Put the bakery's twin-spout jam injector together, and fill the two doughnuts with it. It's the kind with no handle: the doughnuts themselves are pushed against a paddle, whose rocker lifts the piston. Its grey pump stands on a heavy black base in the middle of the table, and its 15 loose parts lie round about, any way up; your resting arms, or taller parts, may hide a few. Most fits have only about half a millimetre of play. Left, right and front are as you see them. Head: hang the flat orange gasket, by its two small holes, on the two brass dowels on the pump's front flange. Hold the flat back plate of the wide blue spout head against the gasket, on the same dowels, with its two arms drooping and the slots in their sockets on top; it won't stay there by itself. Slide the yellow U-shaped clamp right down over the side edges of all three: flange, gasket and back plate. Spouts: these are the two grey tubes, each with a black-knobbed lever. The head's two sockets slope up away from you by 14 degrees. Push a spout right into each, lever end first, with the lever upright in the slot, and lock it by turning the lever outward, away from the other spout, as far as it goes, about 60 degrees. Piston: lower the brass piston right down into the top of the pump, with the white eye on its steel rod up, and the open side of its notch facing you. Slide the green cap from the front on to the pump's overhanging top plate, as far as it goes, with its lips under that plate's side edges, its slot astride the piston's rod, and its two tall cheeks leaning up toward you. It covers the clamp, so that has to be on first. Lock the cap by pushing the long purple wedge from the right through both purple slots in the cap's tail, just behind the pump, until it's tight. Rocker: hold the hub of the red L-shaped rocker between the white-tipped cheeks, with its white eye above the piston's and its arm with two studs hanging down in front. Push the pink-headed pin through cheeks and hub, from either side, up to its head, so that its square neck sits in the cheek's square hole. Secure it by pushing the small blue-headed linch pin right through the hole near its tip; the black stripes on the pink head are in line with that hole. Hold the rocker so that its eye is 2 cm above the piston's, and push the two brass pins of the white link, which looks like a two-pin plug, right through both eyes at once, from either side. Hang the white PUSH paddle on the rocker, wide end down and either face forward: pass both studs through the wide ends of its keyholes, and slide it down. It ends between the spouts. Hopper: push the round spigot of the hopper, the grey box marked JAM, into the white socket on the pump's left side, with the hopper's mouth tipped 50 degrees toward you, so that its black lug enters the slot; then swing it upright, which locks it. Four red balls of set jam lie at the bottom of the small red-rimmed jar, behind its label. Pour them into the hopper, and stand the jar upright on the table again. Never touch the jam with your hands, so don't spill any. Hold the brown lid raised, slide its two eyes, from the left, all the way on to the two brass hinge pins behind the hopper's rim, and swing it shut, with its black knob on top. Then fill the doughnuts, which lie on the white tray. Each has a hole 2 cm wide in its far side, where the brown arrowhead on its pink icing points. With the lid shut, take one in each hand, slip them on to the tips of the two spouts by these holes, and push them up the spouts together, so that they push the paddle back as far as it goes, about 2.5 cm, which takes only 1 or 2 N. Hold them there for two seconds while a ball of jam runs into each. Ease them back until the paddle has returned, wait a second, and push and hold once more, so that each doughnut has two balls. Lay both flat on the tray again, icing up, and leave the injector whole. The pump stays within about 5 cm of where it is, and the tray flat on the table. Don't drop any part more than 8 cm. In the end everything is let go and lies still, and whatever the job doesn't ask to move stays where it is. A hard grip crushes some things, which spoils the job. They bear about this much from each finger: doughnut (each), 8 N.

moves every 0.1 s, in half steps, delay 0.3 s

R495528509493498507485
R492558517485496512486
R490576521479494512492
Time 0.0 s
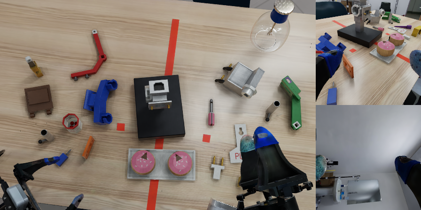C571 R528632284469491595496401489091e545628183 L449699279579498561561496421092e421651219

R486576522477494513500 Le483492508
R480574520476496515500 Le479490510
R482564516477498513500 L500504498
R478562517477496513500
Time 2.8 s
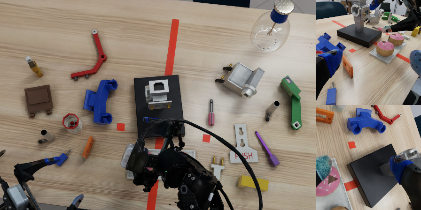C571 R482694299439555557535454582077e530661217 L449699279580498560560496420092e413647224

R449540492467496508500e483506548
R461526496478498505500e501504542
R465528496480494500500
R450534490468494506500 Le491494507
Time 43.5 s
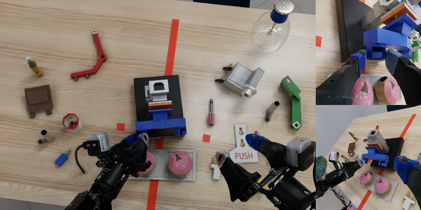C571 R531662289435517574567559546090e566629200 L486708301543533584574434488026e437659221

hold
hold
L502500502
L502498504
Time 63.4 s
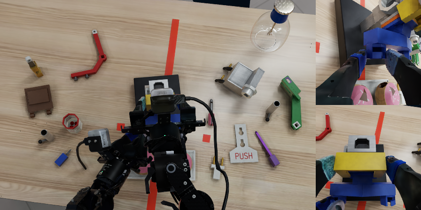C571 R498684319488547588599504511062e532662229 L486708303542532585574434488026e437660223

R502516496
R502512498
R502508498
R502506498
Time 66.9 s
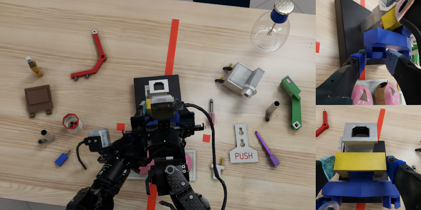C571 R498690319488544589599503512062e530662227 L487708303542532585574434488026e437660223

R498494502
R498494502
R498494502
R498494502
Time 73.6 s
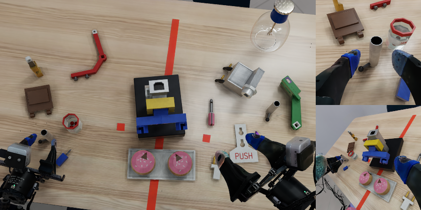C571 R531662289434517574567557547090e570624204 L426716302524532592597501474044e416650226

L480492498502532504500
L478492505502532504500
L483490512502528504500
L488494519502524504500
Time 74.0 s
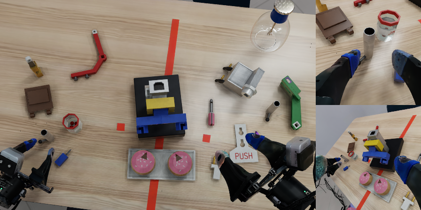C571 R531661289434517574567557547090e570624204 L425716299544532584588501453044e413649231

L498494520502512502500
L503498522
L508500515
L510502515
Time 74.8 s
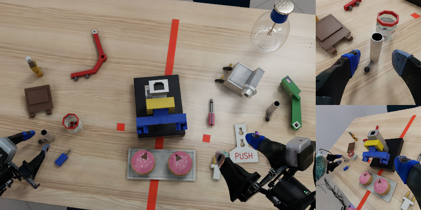C571 R531662289434517574567557547090e570624204 L424716303558533574578503437044e412649241

L502500504e497496512
Le497496512
hold
L493494505
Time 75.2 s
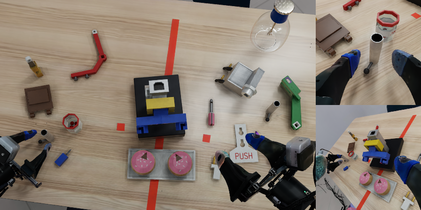C571 R531662289434517574567557547090e570624204 L425717303558533574578502437044e413650241

L494494505
L498496500
hold
hold
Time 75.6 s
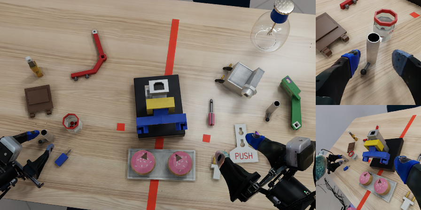C571 R531662289434517574567557547090e570624204 L426717303559534573577502437044e413650242

hold
hold
L505502507
L510506513
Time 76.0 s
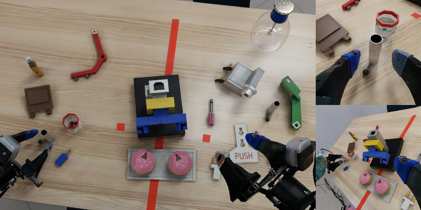C571 R531662289434517574567557547090e570624204 L425717304559533574578503437044e413649243

L509506511
L511506507
L508506501
L506506499
L504504500500500498463
L504504498500500498463
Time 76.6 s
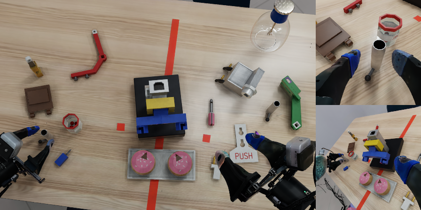C571 R531662289434517574567557547090e570624204 L426717306558532575578503438044e413650244

L504504498498502500477
L504504498498502500491
L504502498498502500491
L502502498500500500491
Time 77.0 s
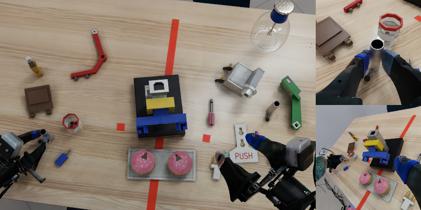C571 R531662289434517574567557547090e570624204 L426717306558532575578503438017e414651244

L500484498
L498466500
L492452499
L486452498
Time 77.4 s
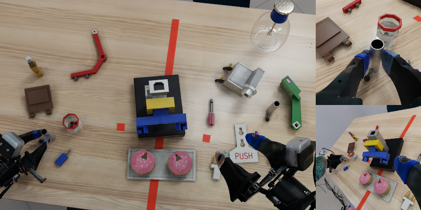C571 R531662289434517574567557547090e570624204 L427717306559532574578503437017e413650244

L490472497e473468491
L492490497e486484502
hold
L496496502
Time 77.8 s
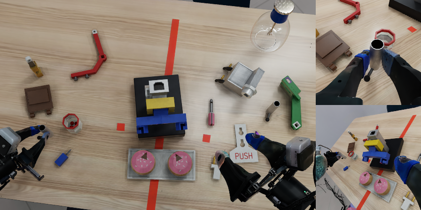C571 R531662289434517574567557547090e570624204 L428709307559531574578502437017e408645239

L496496504
L496496504
L496498502
hold
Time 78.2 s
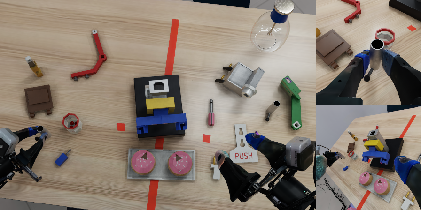C571 R531662289434517574567557547090e570624204 L427709306559533574578503437017e406643239

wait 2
L515502492503510512490
L532504482509522523490
L543506475509530527490
L541510471509528527490
L539506475511528527490
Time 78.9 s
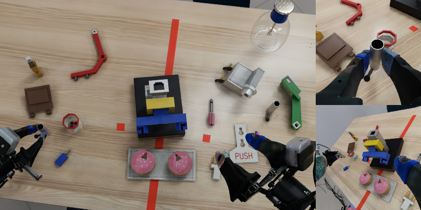C571 R531662289434517574567557547090e570624204 L428708307559533573575509435017e406642239

L541508473509528527490
L540506477511528527490
L542506479511528527490
L542506483513526527490
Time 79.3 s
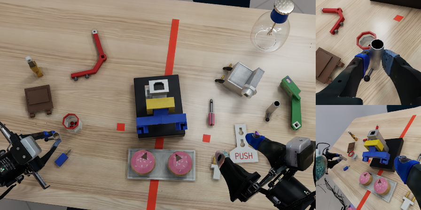C571 R531662289434517574567557547090e570624204 L436708303565540564558529424017e404640239

L543502487515526524490
L541502491515526524490
L542502495515526526490
L544498497517526526490
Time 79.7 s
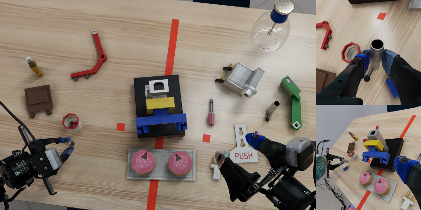C571 R531662289434517574567557547090e570624204 L444709300567548556536545418017e403638239

L544496497519526526490
L542496497519526526490
L542496497519526526490
L542496497519524524490
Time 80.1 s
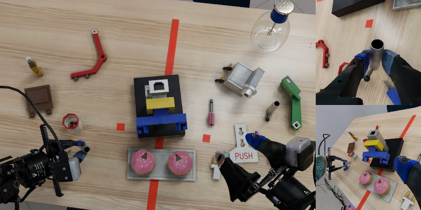C571 R531662289434517574567557547090e570624204 L452709299567556549511558420017e403638241

L542496495519524524490
L543494493521524524490
L545492493521524524490
L543494489521524524490
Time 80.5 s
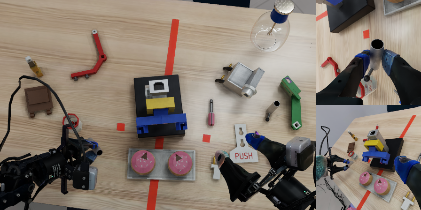C571 R531662289434517574567557547090e570624204 L459708298563562546485568428016e403638242

L543492491523524522490
L541492489521522524490
L541490489523522524490
L543488487525522521490
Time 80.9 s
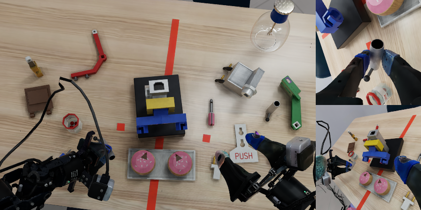C571 R531662289434517574567557547090e570624204 L467707297559567545460572443016e405640244

L541490487523522522490
L541490487523522522490
L539490489525522521490
L539494487525522521490
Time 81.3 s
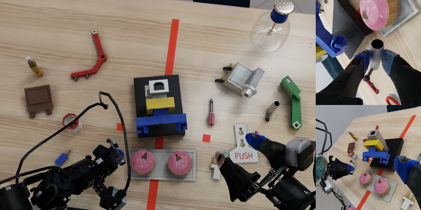C571 R531662289434517574567557547090e570624204 L474706294553571547439570462016e407643245

L539496489523522522490
L538498496523522522490
L538500502527522521490
L533502510524518519490
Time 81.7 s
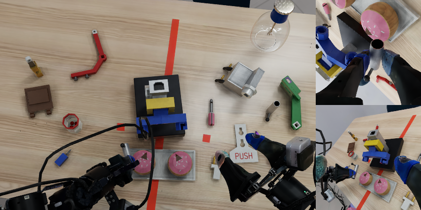C571 R531662289434517574567557547090e570624204 L481705291547573550423562483016e411647246

L526504513518514516490
L520500518516510512490e522508536
L512498517509504507490e512500533
L506494519
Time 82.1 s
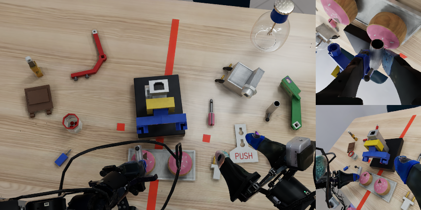C571 R531662289434517574567557547090e570624204 L488706290544572554414550503016e415651249

L503492522
L500494516
L499496512
L499498510
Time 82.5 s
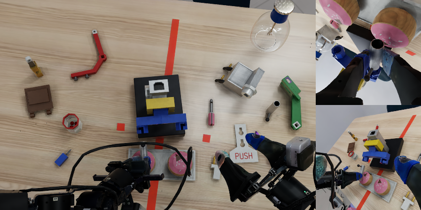C571 R531662289434517574567557547090e570624204 L490705292542571557412546508016e418652253

L501498508
L501498508
L501498506
L498500504
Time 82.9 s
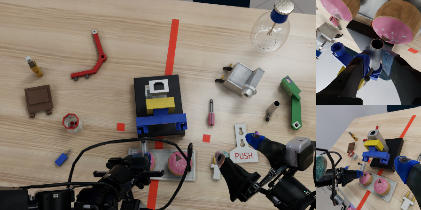C571 R531662289434517574567557547090e570624204 L490705294543570557412546508016e418651254

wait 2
L501500506
L499500508498500498490
L499500508
L499500506
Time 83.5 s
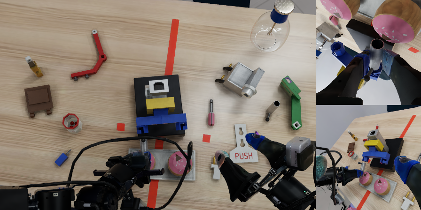C571 R531662289434517574567557547090e570624204 L490705294542570557412546508016e418651255

L498502504
hold
hold
hold
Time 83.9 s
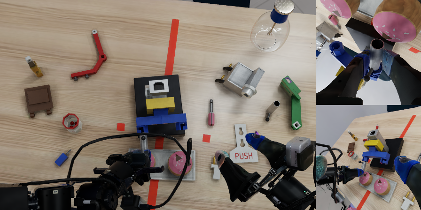C571 R531662289434517574567557547090e570624204 L490705295543571556412547508016e418651255

hold
L502500502
L504500502
L503498506
L499498508
L497498508
L497498508
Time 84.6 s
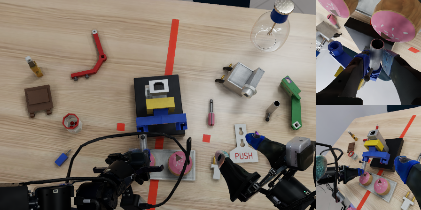C571 R531662289434517574567557547090e570624204 L490705296543571556412547508016e418651255

L501498506
L501498506
L501498506
L500498504
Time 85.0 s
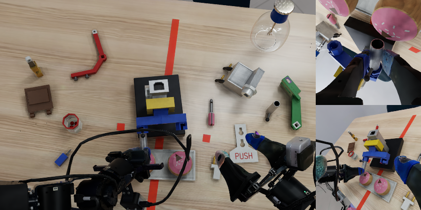C571 R531662289434517574567557547090e570624204 L490705297543571556412547508016e418651256

L498498504
L499498506
L500498504
L500498504
L500498504
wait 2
L500498500
L500500500
L502500498
L504500498
L502498498
L500496500
L498498502502500500490
L496500502
L500498498
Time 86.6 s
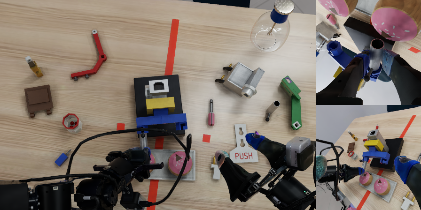C571 R531662289434517574567557547090e570624204 L490705297543571556412547508016e418651256

L501498494
L503498494
L505498491
L507498491
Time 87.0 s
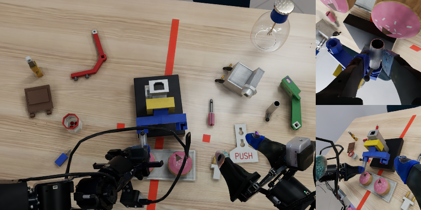C571 R531662289434517574567557547090e570624204 L489704298543570557412547508016e418651256

L507498491
L507500493
L507502493498500496490
L505504493
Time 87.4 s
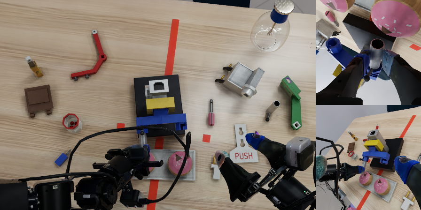C571 R531662289434517574567557547090e570624204 L489704298542571557412546508016e418651256

L503504494
L501504492498502500490
L499504490
L499502490
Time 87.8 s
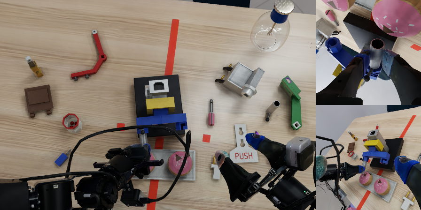C571 R531662289434517574567557547090e570624204 L490704299542570557412547507017e418651256

L501500490
L505498489
L507498489
L507500489
L505500489
L505500489
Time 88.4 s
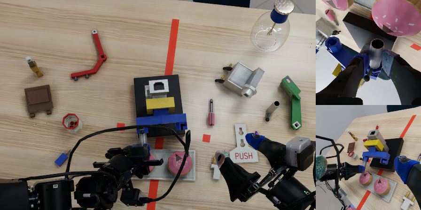C571 R531662289434517574567557547090e570624204 L489704299542570557412547507017e418651256

L505502489
L505502489
L505502491
L503500494
L504500496
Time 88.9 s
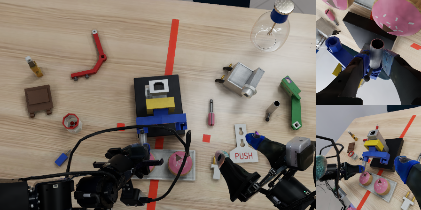C571 R531662289434517574567557547090e570624204 L489704299542570557412547507017e418651256

hold
L500498504
L499496510498500500490
L495496513496500502490
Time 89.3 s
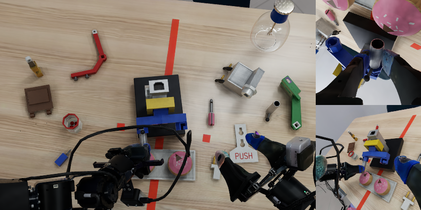C571 R531662289434517574567557547090e570624204 L489704299542571557412546507017e418651257

L496494517
L496494515
L497496510
L497498506
L497498506
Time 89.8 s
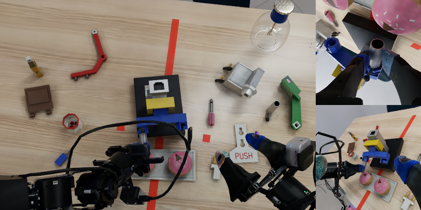C571 R531662289434517574567557547090e570624204 L489704299542572555411546507017e418650258

L497498506
L497498506
L498498504
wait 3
L500498504
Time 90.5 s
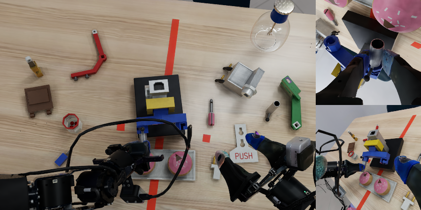C571 R531662289434517574567557547090e570624204 L489704300541572555411546507017e418650258

L505496507500498498490
L505498506
L502498504
L502498504
L502498504
L502498504
L502498504
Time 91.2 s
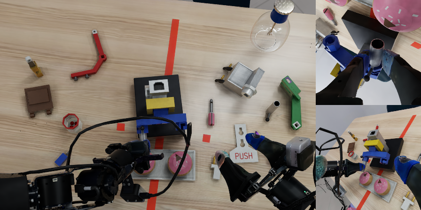C571 R531662289434517574567557547090e570624204 L489704301541573555411546506017e418650258

L502498504
L502498504
L502496502
L502496502
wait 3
L500500500505504487490
L498502498507508475490
L496502496507510469490
L495504494503510470490
L496504496503508471490
L496504496503508471490
L496504496503508471490
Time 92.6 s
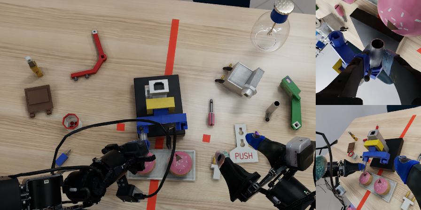C571 R531662289434517574567557547090e570624204 L489703300557562554422562511017e415648256

L494504497503508471490
L498504496503508470490e506512481
L500504496501508470490e514518482
L500506496498504482490
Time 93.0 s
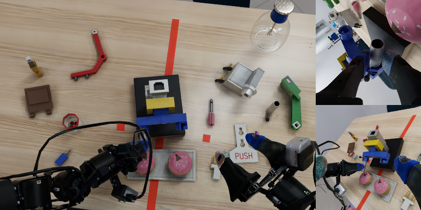C571 R531662289434517574567557547090e570624204 L489703300573545552439578517017e414648255

L500506496
L500506496
L500504496
L500504496
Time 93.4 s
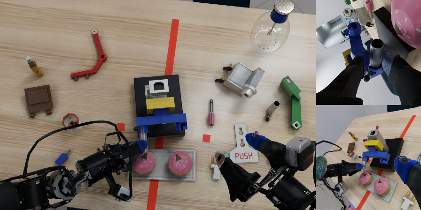C571 R531662289434517574567557547090e570624204 L489702300581531549454586522017e415650253

L500504496
L500504496
L500504496
L500504496
L500504496
L500504496
L500502498
hold
L500502496
L501504494
L502504496498502502514
L500502500500502500514
L500502500500500500511
L498504498
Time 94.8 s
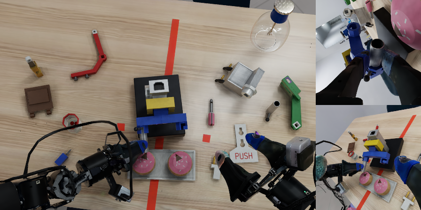C571 R531662289434517574567557547090e570624204 L489702300581531549454586521018e415650253

L496504498
L496502500
L496502500
L496502500498496516500
